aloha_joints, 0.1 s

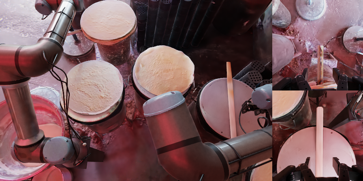R joints 19 -111 122 -100 -92 -66, 224 -578 982, -4 0 -100, 8 100 0, 56. L joints 91 -47 58 -101 -92 70, 774 442 902, 1 -4 -100, 93 36 0, 62. Camera -31 -34 1775, 39 1 -92, 6 -100 1
[1.584, -0.827, 1.006, -1.764, -1.608, 1.223, 0.70, 0.335, -1.931, 2.123, -1.748, -1.612, -1.147, 0.64]

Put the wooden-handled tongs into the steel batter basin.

[1.587, -0.819, 1.001, -1.765, -1.609, 1.228, 0.71, 0.335, -1.931, 2.123, -1.748, -1.612, -1.147, 0.64]
